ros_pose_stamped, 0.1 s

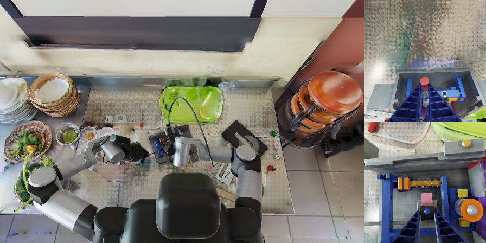R 409 46 53, 45 25 -86, 33 -94 -9, 22. L 350 169 56, 14 -39 -91, 94 33 1, 12. Camera 44 -2 1171, 41 -2 -91, 0 -100 2
right_pose: {position: {x: 0.4089, y: 0.0459, z: 0.0533}, orientation: {x: -0.952, y: -0.152, z: -0.250, w: 0.089}}
right_gripper: {position: 0.0220}
left_pose: {position: {x: 0.3499, y: 0.1691, z: 0.0556}, orientation: {x: 0.567, y: 0.796, z: -0.120, w: 0.174}}
left_gripper: {position: 0.0120}

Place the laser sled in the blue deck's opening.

right_pose: {position: {x: 0.4089, y: 0.0460, z: 0.0534}, orientation: {x: -0.952, y: -0.152, z: -0.250, w: 0.089}}
right_gripper: {position: 0.0188}
left_pose: {position: {x: 0.3508, y: 0.1636, z: 0.0557}, orientation: {x: 0.575, y: 0.793, z: -0.115, w: 0.166}}
left_gripper: {position: 0.0000}
